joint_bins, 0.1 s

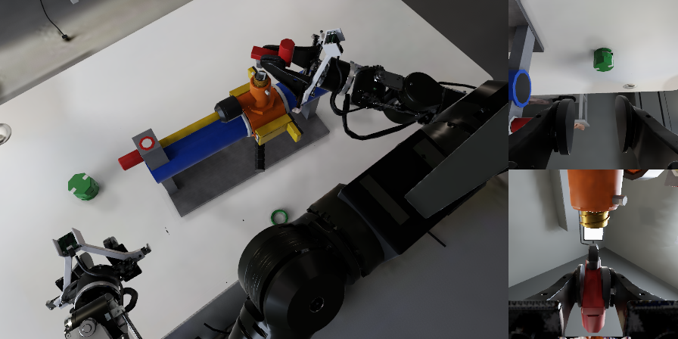R joints 10 40 -32 121 40 -4 0, 327 -56 338, 74 62 27, -64 77 0, 20. L joints 41 -54 -45 116 -63 -7 54, 229 367 221, 71 -4 -71, 6 100 0, 38. Camera -6 206 852, 30 -21 -93, -58 -82 0

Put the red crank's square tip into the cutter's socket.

129 128 129 128 129 128 128 17 128 128 128 128 128 128 128 119
